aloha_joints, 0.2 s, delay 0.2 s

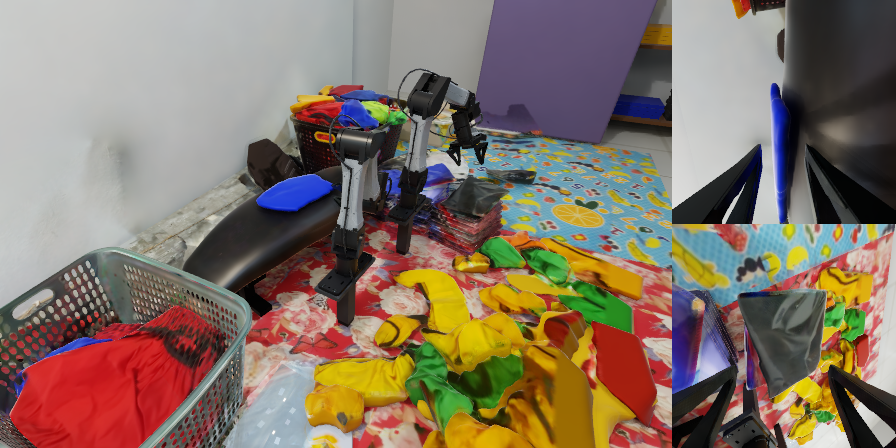R joints -103 91 68 -63 23 2, -127 -486 316, -39 2 -92, -89 26 38, 98. L joints -81 99 19 54 -70 66, 200 -38 295, 98 -16 -15, -15 3 -99, 46. Camera -442 953 957, 45 -70 -56, -84 -54 0
[-1.410, 1.719, 0.334, 0.944, -1.223, 1.156, 0.47, -1.793, 1.591, 1.188, -1.092, 0.398, 0.032, 1.00]

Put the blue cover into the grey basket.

[-1.287, 1.765, 0.378, 1.037, -1.079, 1.273, 0.47, -1.793, 1.592, 1.188, -1.100, 0.398, 0.032, 1.00]
